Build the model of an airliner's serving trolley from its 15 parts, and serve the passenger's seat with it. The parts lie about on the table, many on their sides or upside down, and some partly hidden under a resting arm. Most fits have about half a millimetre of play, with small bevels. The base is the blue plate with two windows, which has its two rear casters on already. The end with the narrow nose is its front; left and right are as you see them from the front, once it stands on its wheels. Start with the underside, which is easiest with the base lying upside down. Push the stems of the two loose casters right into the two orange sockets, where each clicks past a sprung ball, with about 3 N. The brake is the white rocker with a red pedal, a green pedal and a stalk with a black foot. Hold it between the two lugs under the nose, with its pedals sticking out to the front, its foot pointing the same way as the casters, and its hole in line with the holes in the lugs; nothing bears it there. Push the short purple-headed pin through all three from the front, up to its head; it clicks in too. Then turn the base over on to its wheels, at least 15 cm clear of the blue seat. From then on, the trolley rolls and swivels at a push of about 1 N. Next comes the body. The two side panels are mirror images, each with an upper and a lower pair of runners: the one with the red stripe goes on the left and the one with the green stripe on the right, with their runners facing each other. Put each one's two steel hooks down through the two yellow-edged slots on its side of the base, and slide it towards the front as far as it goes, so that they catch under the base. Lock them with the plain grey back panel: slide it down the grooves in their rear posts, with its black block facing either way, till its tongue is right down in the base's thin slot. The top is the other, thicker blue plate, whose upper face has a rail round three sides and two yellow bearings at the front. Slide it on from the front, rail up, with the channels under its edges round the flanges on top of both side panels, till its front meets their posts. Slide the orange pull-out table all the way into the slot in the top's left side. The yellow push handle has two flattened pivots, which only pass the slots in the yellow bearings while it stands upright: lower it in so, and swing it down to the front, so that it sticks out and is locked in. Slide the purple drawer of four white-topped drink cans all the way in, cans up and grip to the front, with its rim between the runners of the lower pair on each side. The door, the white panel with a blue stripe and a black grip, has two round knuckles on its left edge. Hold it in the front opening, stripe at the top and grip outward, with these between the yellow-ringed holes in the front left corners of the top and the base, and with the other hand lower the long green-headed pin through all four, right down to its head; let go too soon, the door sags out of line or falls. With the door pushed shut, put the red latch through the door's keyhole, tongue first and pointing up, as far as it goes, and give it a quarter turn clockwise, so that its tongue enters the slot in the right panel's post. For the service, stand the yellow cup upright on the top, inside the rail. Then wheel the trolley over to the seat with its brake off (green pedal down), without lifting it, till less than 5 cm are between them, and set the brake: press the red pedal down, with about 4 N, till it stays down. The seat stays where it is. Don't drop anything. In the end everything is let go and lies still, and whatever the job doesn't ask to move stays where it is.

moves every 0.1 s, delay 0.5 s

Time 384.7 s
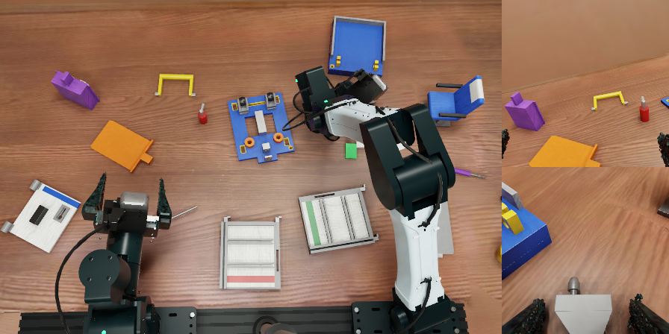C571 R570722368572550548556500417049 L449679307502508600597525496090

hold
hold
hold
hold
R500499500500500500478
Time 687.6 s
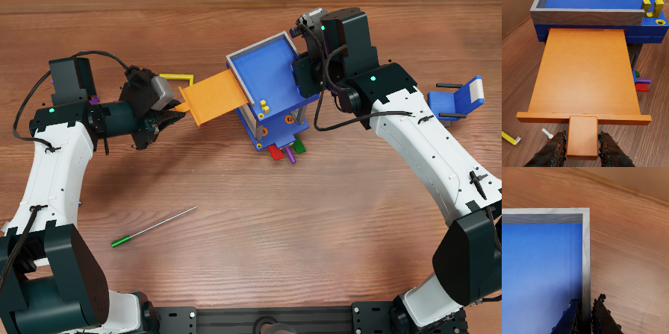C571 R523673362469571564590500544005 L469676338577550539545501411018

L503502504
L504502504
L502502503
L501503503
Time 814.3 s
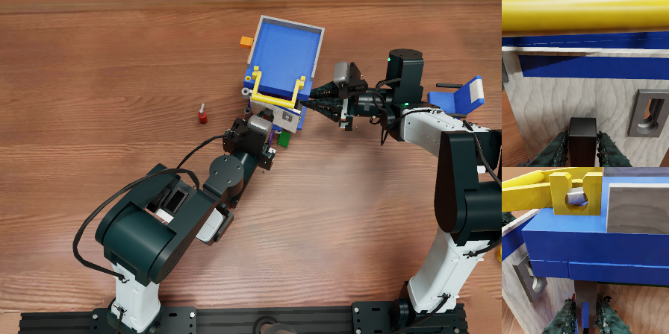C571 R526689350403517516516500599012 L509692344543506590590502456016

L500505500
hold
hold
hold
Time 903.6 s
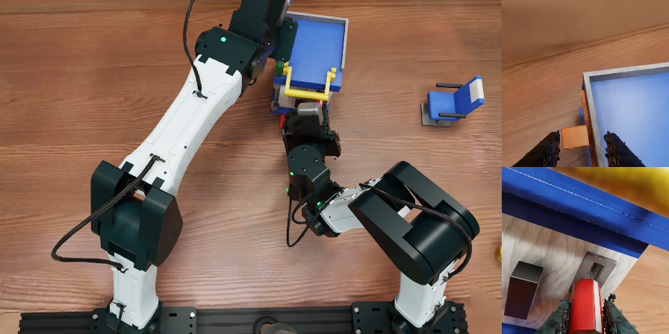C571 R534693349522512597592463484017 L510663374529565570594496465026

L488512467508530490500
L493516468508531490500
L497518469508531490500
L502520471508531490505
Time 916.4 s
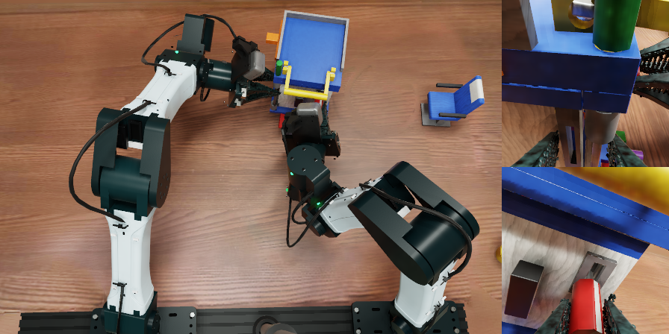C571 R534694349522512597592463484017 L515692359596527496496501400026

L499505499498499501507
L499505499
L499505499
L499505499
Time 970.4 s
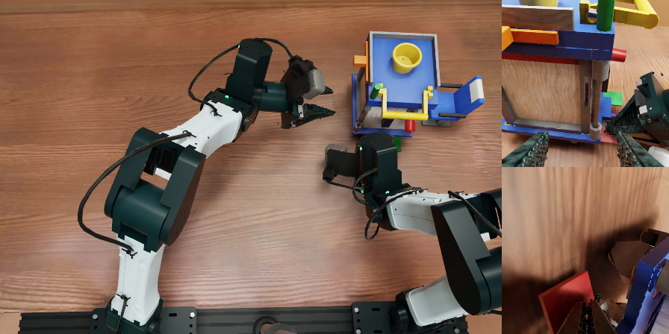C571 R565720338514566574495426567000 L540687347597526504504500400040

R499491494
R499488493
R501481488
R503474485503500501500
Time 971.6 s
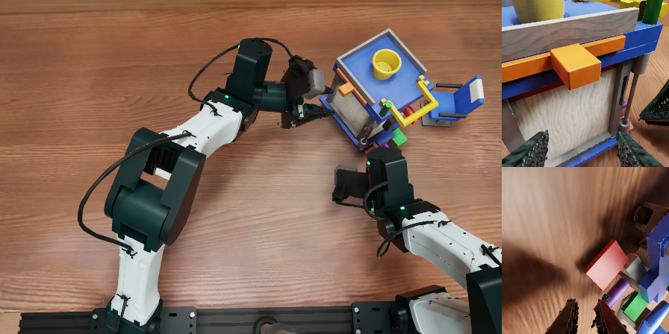C571 R569716322518574565493435576012 L541687347597526504504500400040

R495484508506497502500
R495484508506497502500
R495484508506497502500
R495484508506497502500
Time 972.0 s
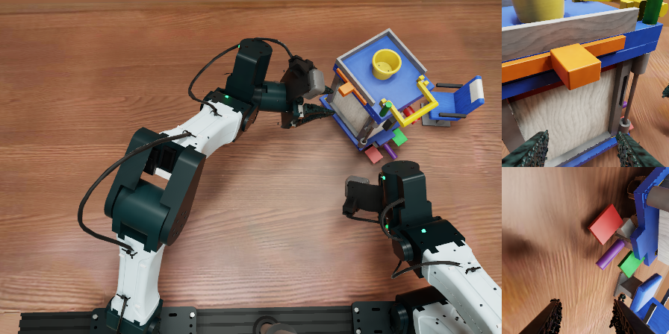C571 R572707314519573566494434575029 L541687347597526504504500400040

R495486508505497502500
R496489507504498502500
R497491506503499501500
R498491506503500501500
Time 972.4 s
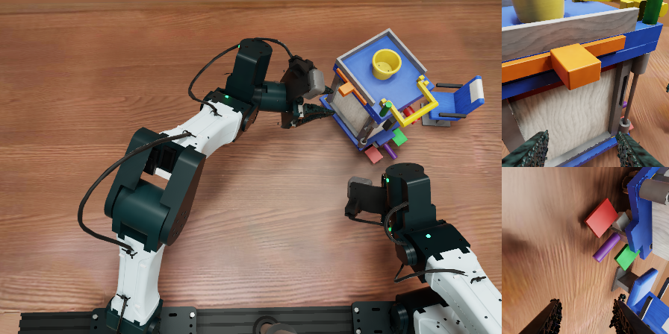C571 R572706314519572567495433574029 L541687347597526504504500400040

R499492505503500501500
R499493505
R500495503
R500498502
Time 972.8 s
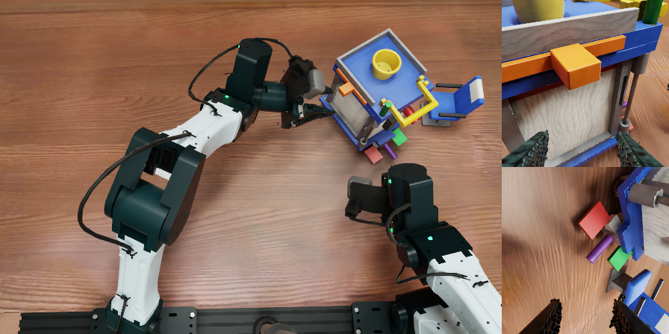C571 R572705314517571569494431572029 L541687347597526504504500400040

hold
hold
hold
R508501505500499501491 L497500500500497500500
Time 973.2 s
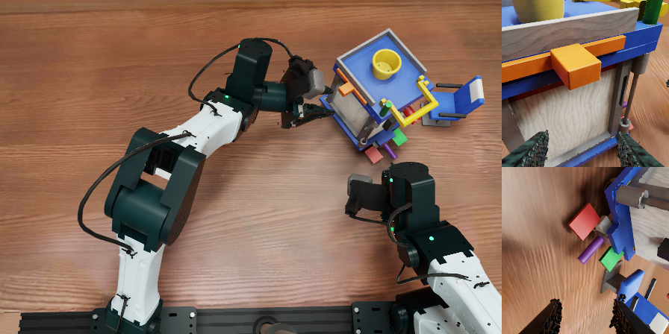C571 R571703315516569570494429571029 L541687347597526504504500400040

R516502510501497503491 L494499500500495499500
R520505514500495504485 L490501500500492498500
R518509515499491505489 L486505498498490497500
R513512517498488506485 L484504500497487497500
R509509520499486508489 L483501503497485496500
R503509522500485509500 L484500505498484495500
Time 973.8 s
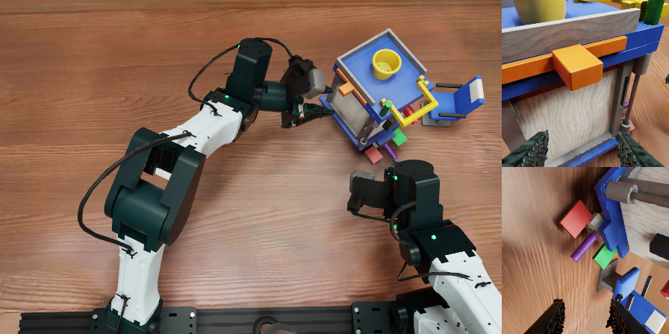C571 R573701317516567572496427569023 L541686348597525505505502400040

R499509522501485510500 L485500506498483495500
R494510521501485510500 L487504508497483495500
R492511520501486511500 L489508509497483495500
R489510519502488511500 L493511510496483496500
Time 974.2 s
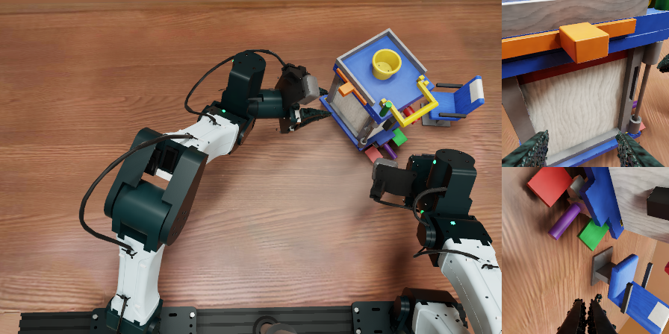C571 R583702323512567574499426567000 L539690348597522514513503401040

R488510516501489510500 L495519509494484497500
R488510509500491508500 L497522506494487498500
R490509507500493507500 L499520503494489499500
R491509505500494506500 L500516502495491499500
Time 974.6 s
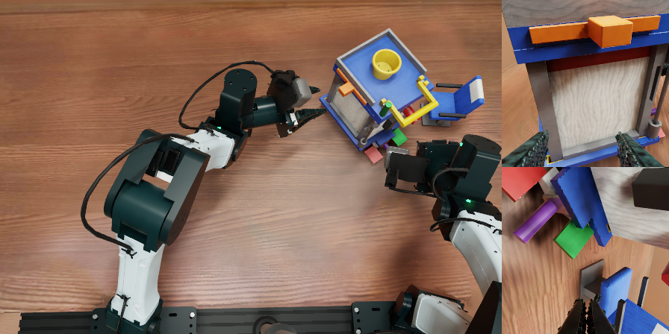C571 R587704332499565576499424565000 L536689351595514529528505404040

R492509505499495506500 L500513501497491499500
R493509503499496506500 L500513500497493499500
R493509504499496506500 L500513500497493499500
R493510504499496506500 L501513500497493499500
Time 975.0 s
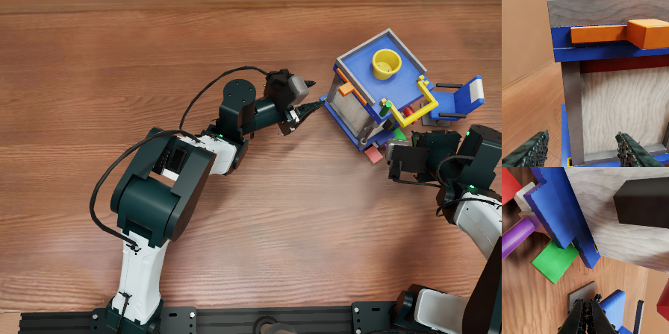C571 R585706338487562577499422563000 L535691355590510542542503409040

R493510503498496506500 L502511500497493499500
R494509500498497505500 L501509499497495499500
R495507498498498504500 L499507498498496500500
R496507498498499503500 L498506498498497500500
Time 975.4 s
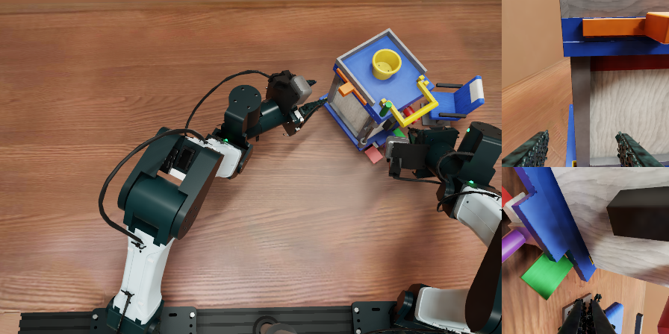C571 R584707340481560578500421561000 L536692357587508548548502412040

R497507497498499503500 L498505497
R497507497498499502500 L499505496
R497506497 L499506496
R498504498 L499506495
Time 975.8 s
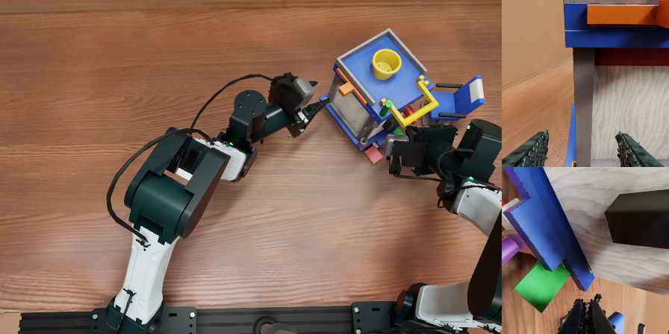C571 R583707342477559577501421561000 L537694358585507552552500415040

R498504498 L499505496
R499503498 L499504498
R499502498
R499502498
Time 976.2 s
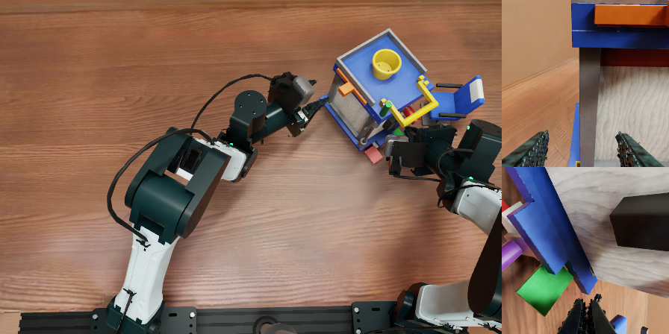C571 R583708342476559577501421561000 L537694358584507554554500416040

R499502499
R499502498
R499502499
R499502499
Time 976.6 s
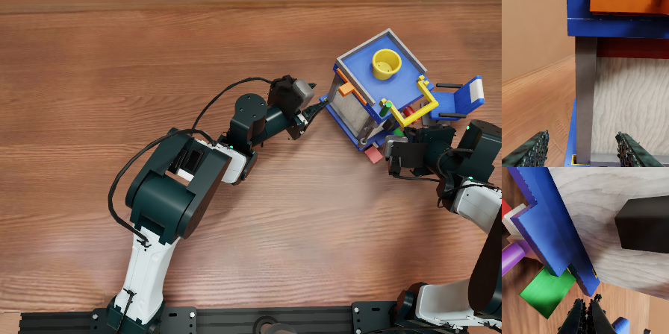C571 R583709341476559577502421562000 L537695357584508554554499416040

R499502499
R499502498
R499501499
R499502498
R499501499 L506500503
R499501499 L510500506
R500501499 L512499508
L513495511
L512492512
L511493511
L509494509
L509494509
L510493510
L510493511
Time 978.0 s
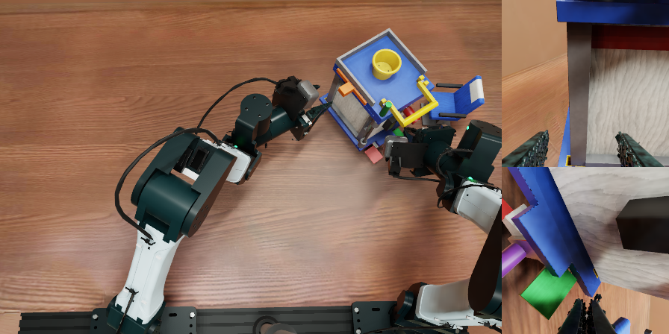C571 R583709341475560577502421562000 L539697358584509553554498416040

L508493509501500499492
L506494507501500499492
L504493506
L504493506
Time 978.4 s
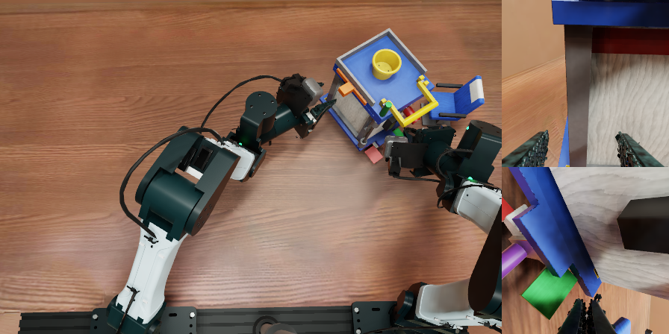C571 R583709341475560576502421562000 L541697359584509553554499416040

L504493506
L504493506
L503494504501500499495
L502497502500500500495
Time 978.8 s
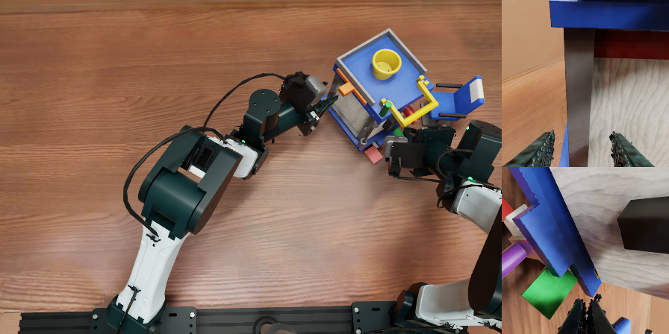C571 R583709341475560576502421562000 L543697360584509553554498416032

hold
hold
hold
hold
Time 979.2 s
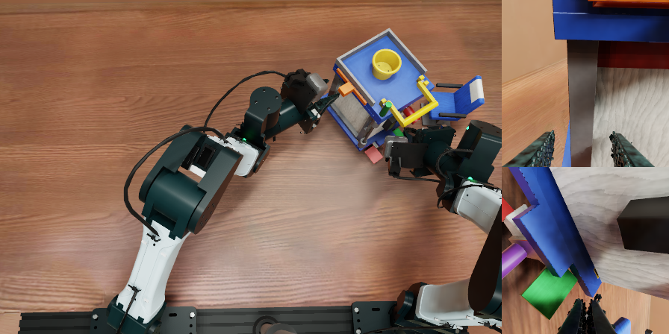C571 R583709341475560576502421562000 L543696361584508554554499416031

L500499500501500500495
L500499500501500500495
hold
hold
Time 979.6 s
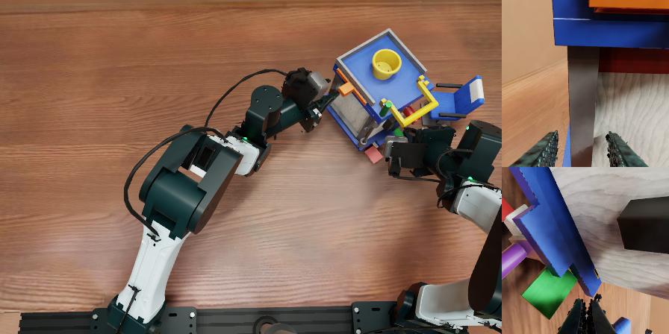C571 R583709341475560576502421562000 L544696362584509553554499416028

hold
hold
L500499500500500500492
L500500500500500500492
L500499500500500500487
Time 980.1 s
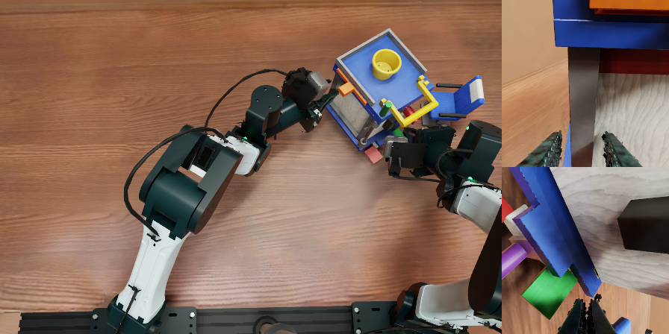C571 R583709341475560576502421562000 L544696362584509553554499416023

L500500500500500500490
L500500500500500500493
L500499500500500500494
L500500500500500500494
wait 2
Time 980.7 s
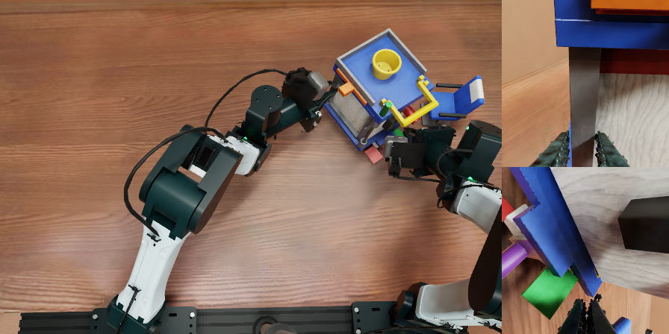C571 R583709341476560576502421562000 L544696362584509554554499416014

hold
hold
R499505499
R498510499
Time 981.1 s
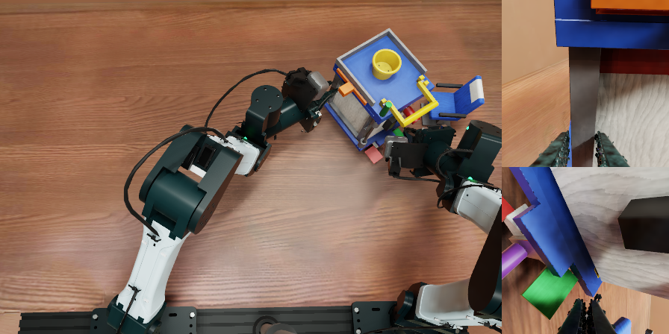C571 R583709341476560576502421562000 L544696362584509554554499416014

R499513499
R499515499498500501500
R500513499
R500511499
R500511499499500500500
R499514497
R499516496497500501500
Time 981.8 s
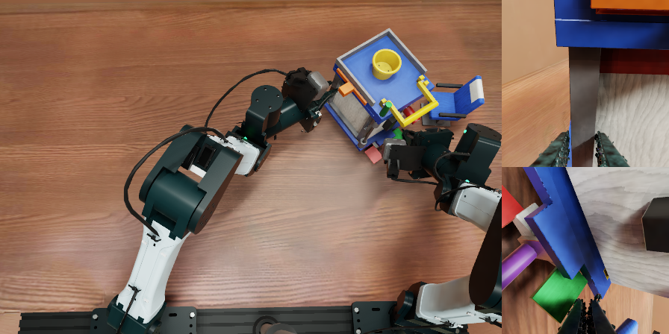C571 R583712341476560576502422562000 L544696362584509554554499416014

R500519494496501501500
R499517493496500502500
R498519493495500502500
R497520493496499502500
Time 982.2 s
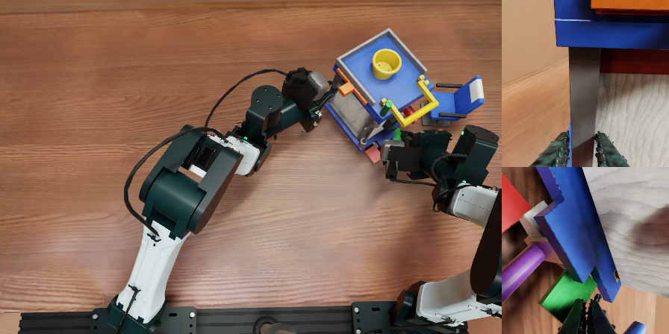C571 R583714341476559577502421561000 L544696362584509554554499416014

R496519493496499502500
R496519493496499502500
R498514498
R499507501
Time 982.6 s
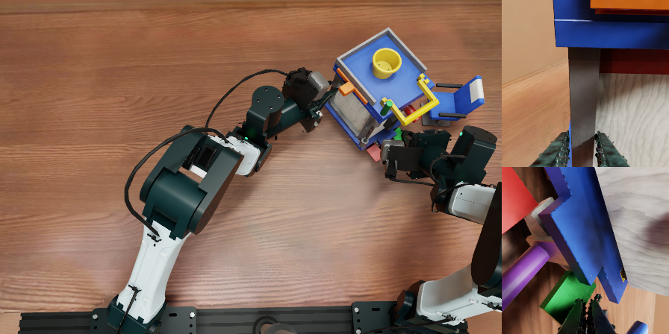C571 R584715342477559578501420560000 L544696362583509554555498416014

R499503502
R499502501
R499503501
R499502501
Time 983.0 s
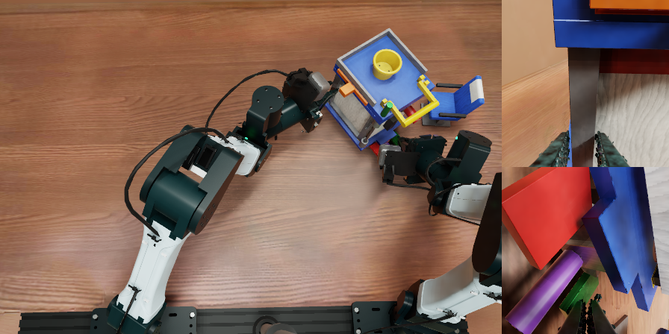C571 R583720340477561575502423564000 L544696362584509554554500416014

R499502501
R499502500
R499502500
R499502500
hold
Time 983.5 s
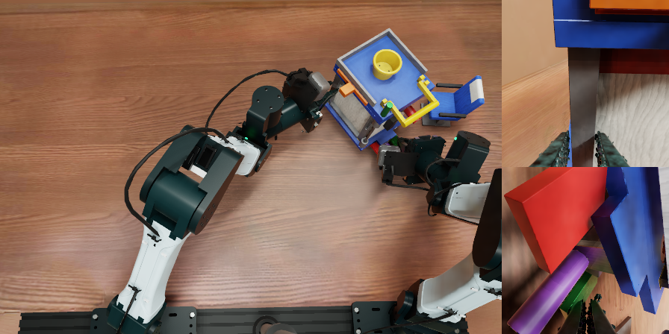C571 R583721341477561576502423563000 L544696362584509554554500416014

hold
hold
R499498500
R500495500
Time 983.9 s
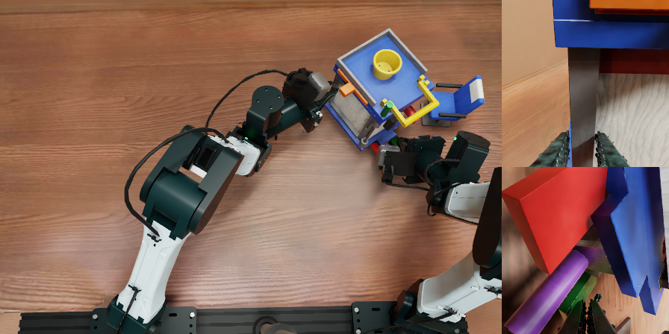C571 R583721341476561576502422563000 L544696362584509554554500416014

R500490499
R501485499
R504483494501503498500
R507480491501505496500 L499500502
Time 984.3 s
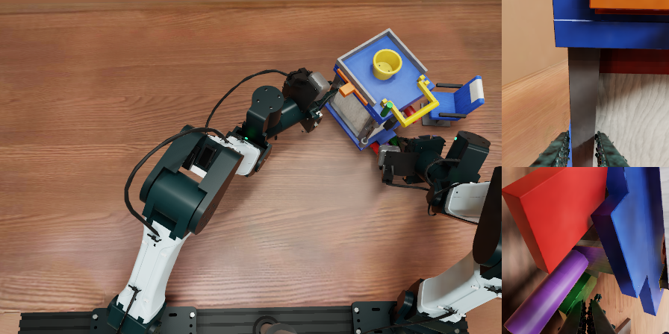C571 R583721341476561576502422563000 L544696362584509554554500416014

R508477487501508493500 L498499503
R510473486502510491500 L498499503
R510470486503512489500 L499500502
R509471484503513489500 L499500502
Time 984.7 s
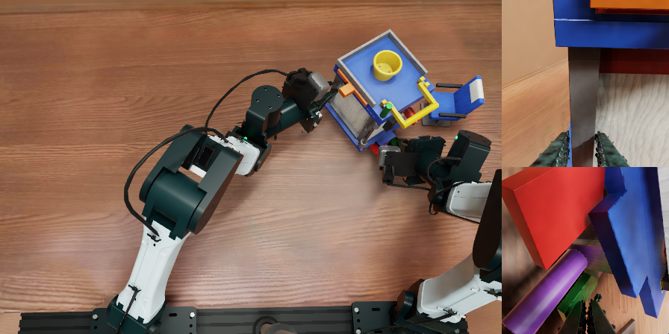C571 R583721340475563573503425566000 L544696361585509553553500415014

R503474482502514489500 L499499502
R500476481502515489500 L499499502
R495477482502517489500 L499499503
R494478482502518489500 L498499503500500500490
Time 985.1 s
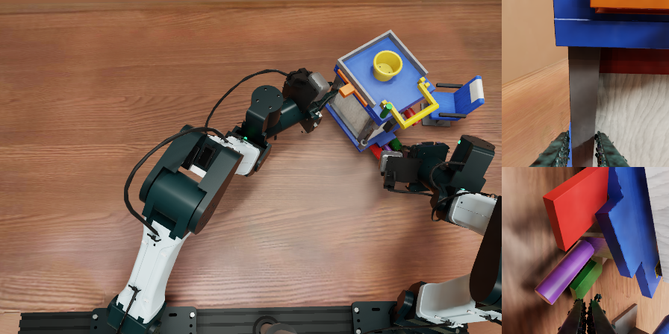C571 R584717334481567572503427568000 L544696361585509553553499415014

R491480485503519490500 L500499504501501500490
R490482487504520490500 L504499503501503500490
R490484491504520491500 L507499502501505500490
R491484493505520492500 L508499501501507500490
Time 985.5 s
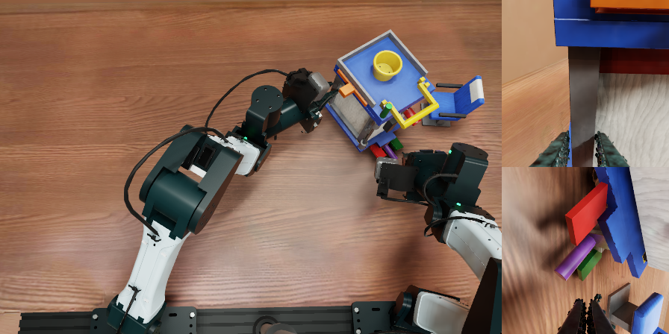C571 R581712327493570572501428570000 L544696361585509553553499415014

R500481500507517495500 L510499501501509500490
R507477508510514498500 L511499500501510500490
R509475512511511499500 L512499499501512501490
R505477512510508500500 L512499499501513501490
